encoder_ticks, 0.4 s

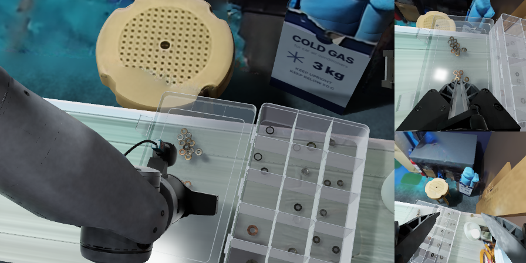R joints -36 -27 46 -122 144 49 -81, 453 -198 290, 54 7 -84, 15 -99 1, 82. L joints 166 72 -118 -117 -159 -27 28, 348 68 27, 40 -14 -90, -1 -99 15, 6. Camera 95 3 826, 41 6 -91, 15 -99 0
1642,1736,2570,660,3689,2607,1124,82,3942,2863,702,715,239,1743,2366,6

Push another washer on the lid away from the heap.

1642,1736,2570,660,3689,2607,1124,82,3942,2863,692,767,230,1791,2354,5
